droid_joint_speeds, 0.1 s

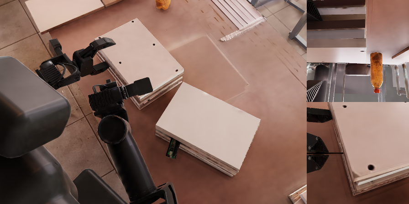R joints -24 -12 64 -109 -103 -8 -75, 352 146 60, 34 39 -86, -40 -76 -51, 4. L joints 25 21 0 -120 107 0 14, 460 251 101, 94 -17 -30, 29 -6 95, 103. Camera 93 -277 978, 32 29 -90, 68 -74 0

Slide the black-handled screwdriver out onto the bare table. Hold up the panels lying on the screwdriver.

[-0.01, 0.00, 0.01, 0.00, 0.01, 0.00, 0.01, 1.00, 0.00, 0.09, -0.08, -0.05, 0.04, -0.16, 0.01, 0.00]
